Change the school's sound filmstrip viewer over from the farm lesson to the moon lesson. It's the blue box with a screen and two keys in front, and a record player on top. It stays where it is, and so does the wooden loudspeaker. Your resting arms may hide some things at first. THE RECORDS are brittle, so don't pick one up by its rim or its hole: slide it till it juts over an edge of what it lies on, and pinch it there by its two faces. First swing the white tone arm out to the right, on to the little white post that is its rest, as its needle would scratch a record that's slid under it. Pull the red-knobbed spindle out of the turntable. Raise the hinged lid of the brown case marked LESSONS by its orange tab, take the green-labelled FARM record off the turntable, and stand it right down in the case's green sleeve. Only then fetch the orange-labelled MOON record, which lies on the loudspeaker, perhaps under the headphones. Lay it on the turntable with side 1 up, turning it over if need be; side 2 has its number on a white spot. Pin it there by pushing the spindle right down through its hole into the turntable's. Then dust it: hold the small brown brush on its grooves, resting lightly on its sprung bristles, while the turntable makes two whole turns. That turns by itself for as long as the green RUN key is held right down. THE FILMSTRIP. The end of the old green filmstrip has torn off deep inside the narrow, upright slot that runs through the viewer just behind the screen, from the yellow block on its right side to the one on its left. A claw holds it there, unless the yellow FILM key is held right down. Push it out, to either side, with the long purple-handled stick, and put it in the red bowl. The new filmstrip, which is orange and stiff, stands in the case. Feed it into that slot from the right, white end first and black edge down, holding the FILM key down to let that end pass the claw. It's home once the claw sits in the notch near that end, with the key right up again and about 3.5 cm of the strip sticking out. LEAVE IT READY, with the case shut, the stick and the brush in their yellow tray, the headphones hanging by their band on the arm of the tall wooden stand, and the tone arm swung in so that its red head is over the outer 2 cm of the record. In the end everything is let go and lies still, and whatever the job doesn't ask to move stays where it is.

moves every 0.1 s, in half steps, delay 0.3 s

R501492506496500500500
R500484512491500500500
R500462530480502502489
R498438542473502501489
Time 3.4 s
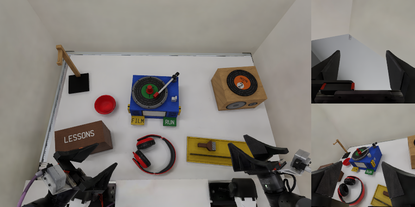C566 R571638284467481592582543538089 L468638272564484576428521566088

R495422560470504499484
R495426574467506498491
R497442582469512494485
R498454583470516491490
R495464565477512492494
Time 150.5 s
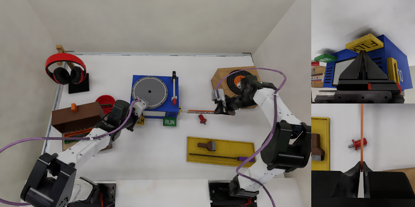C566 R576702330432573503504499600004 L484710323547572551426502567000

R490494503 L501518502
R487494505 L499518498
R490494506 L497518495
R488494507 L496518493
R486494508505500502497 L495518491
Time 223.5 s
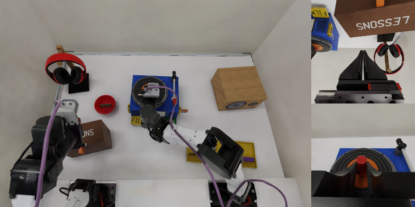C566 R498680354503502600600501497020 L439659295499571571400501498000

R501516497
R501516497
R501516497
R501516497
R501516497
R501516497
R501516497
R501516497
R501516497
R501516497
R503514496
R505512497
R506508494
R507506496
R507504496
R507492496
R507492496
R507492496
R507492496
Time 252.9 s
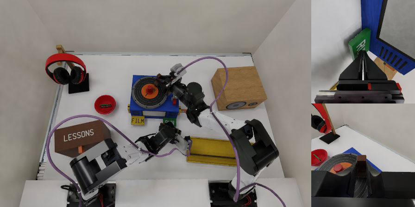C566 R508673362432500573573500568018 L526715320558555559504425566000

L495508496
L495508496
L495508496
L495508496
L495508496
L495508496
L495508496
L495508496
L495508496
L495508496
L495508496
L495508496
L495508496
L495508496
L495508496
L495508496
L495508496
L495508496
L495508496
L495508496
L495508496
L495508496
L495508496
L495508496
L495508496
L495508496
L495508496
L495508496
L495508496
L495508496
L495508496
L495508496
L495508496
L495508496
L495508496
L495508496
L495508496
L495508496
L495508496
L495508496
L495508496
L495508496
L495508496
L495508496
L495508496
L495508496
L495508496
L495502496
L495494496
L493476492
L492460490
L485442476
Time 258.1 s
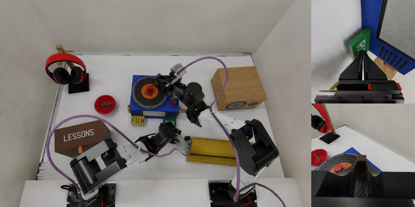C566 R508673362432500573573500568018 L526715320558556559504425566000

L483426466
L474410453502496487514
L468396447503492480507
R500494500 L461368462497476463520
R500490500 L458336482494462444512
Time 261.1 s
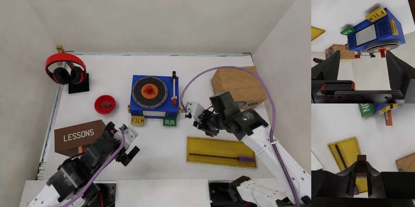C566 R555685305463590522532490594018 L478675291550558565427487567087

R534602458483476448490
R530576472488482458490
R528554480494486469490
R525530484496492480490
R522518481497496486490
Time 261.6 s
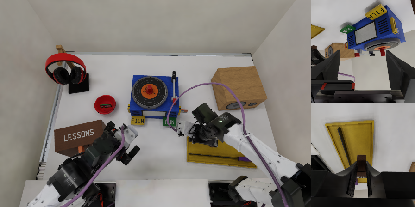C566 R559703295489599503513498599018 L479675292550557566427487567087

R521512479494498490490
R520512475492498490490
R521512472491498491490
R520512470491498491490
R518508474491498491490
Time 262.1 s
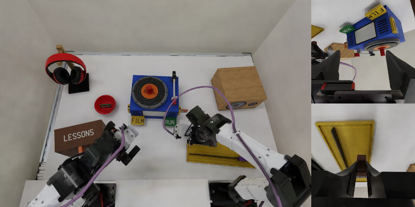C566 R560707296496600504510496599018 L479674292550557566427487567087

R513502482493498495490
R509498488495498496490
R507500492
R505500493
R504500495
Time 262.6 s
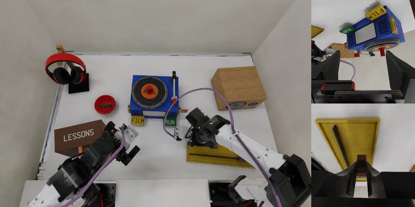C566 R561709294499600502509498600018 L478675292549557566427487567087

hold
hold
hold
hold
R498504501
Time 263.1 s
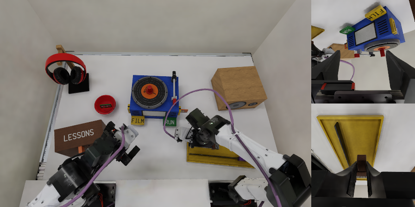C566 R562709293500600501508499600018 L478675292549557566427487567087

R498512501
R498528501
R496538505
R493534508
R490532515505502504490
R486528517506502506490
R488530516506502506490
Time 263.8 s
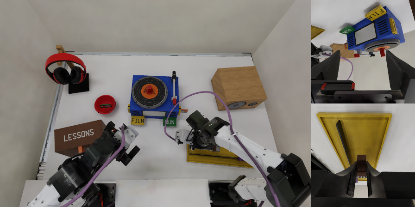C566 R564712291502600498508502600018 L478675292549557566427487567087

R489526513505502504490
R490524515505502504490
R488522516505502504490
R490522515505502504490
R491520512
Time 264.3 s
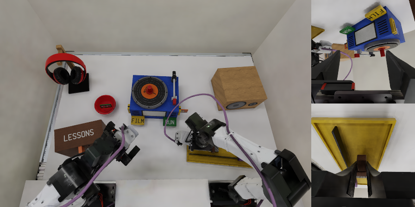C566 R564717291502600498508502600018 L478675292549557566427487567087

R491518512
R491512512
R491510512
R491508512
R491506509
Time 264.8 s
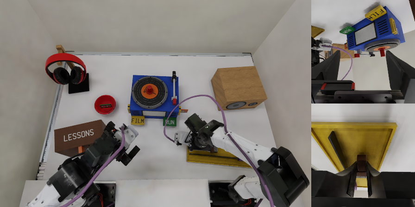C566 R564720291502600499508501600018 L478675292549557566427487567087

R493506508
R493506508
R493506508
R494504506
R496504505
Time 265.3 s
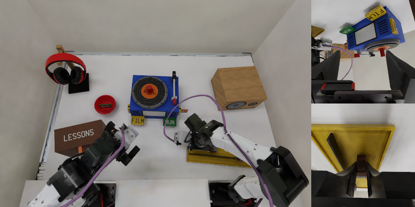C566 R563720292501600499508500600018 L478675292549557566427487567087

R496504505
R496502505
R496504505
R497502504
R498502505
R498502505
R498502505
R496502505
R496502505
R496502505501500502519
R498502505501500502519
R498502505501500502518
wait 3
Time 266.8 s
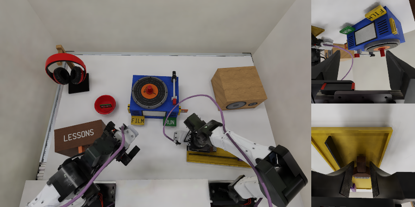C566 R563721292501600500509500600034 L478675292549557566427487567087

hold
R499490503
R498480501
R499452503
R499426503
R495402507503506505500
R498390505503512510500
R502394503503526517500
R504404500501536522500
R500410500501544527500
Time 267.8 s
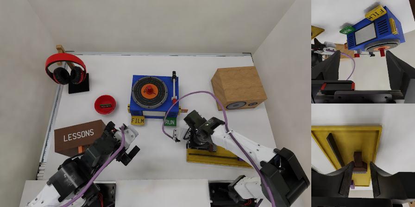C566 R561714295499600503509497600036 L478675292549557566427487567087

R494412501501548531500
R488414507503550535500
R483414511506554536500
R475424525514562529493
R468430536522572522493
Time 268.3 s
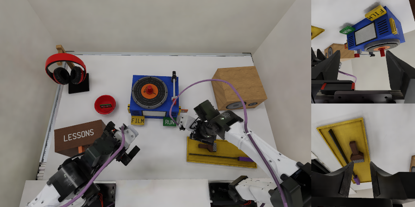C566 R561700300487599510529494595036 L478675292549557566427487567087

R457436554530584520486
R451438573539594517490
R441432583548598524485
R439430591552602528491
R437430592554602536489
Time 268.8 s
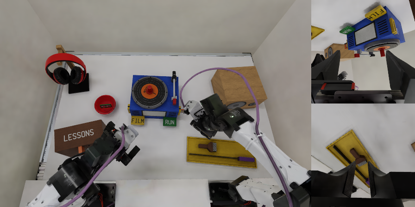C566 R557692306482595525563492577024 L478675292549557566427487567087

R435426593556600542495
R441436595550586541491
R446444596545572539500
R457466599534552529500
R464482596526534522500
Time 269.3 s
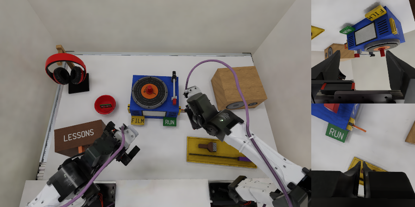C566 R545686318491583555594488533003 L478675292549557566427487567087

R471484580520520516500
R480478566518514513500
R490464549517512511500
R494456538517510509500
R496456530514508508500
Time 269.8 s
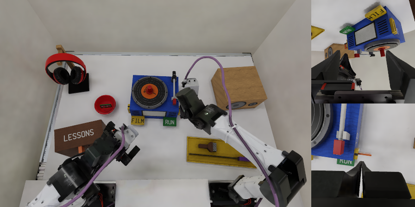C566 R538689331497576565599495511000 L478675292549557566427487567087

R497460524513508507500
R499462523513508507500
R500464521510508506500
R501468518510508506500
R502476512506506503500
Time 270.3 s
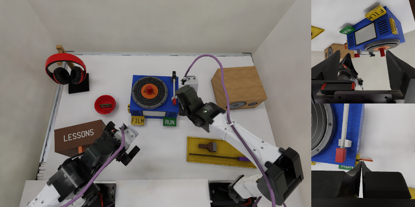C566 R537688334496574567599497510000 L478675292549557566427487567087

R505490504
R503494501
R502496499
hold
R502500495
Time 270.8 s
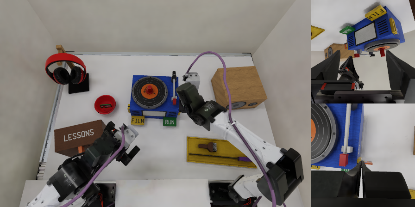C566 R537684337496571570600499506000 L478675292549557566427487567087

R502502495
R502502495
R502502495
R502502495
R503502496
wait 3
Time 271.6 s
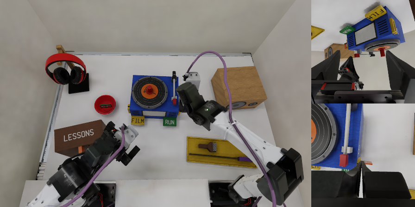C566 R537684337497571570600499506000 L478675292549557566427487567087

R495500498
R487500498
R470498500
R454498500
R438502504
R431514499
R436520499
R441520501
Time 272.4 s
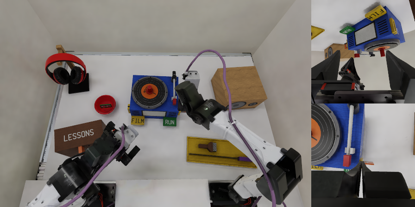C566 R534682338496570571600500505000 L478675292549557566427487567087

R459516500
R461516499
R463516500
R460514502
R457516501
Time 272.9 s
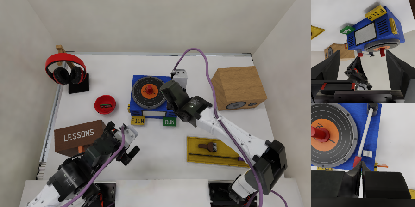C566 R524682339496570571600500506000 L478675292549557566427487567087

R463516500
R468516500
R472516499
R472516499
R470518500
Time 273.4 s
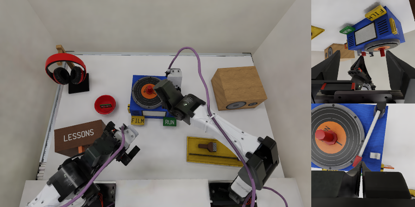C566 R519682340497570571600500505000 L478675292549557566427487567087

R474518498
R476518497
R480518497
R480518497
R482518496
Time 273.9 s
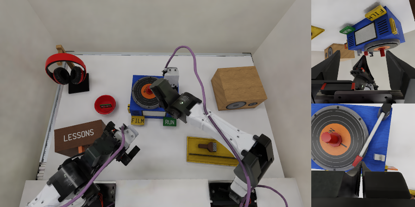C566 R516682341497571571600500505000 L478675292549557566427487567087

R484518495
R484518495
R484518495
R486518496
R492512498
